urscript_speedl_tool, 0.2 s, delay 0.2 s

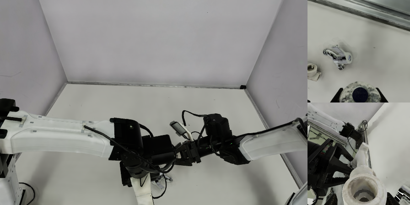R 57 530 325, -95 21 -24, 1 78 63, 60. L -24 557 276, 9 98 20, -97 13 -21, 38. Camera 682, 1 66 75, 100 -2 0

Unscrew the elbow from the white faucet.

speedl(in_tool([0.000, 0.000, 0.000, -0.02, -0.01, 0.00]), a=5) # right
rq_move(94) # right
speedl(in_tool([0.003, -0.001, 0.003, -0.03, 0.00, 0.01]), a=5) # left
rq_move(255) # left
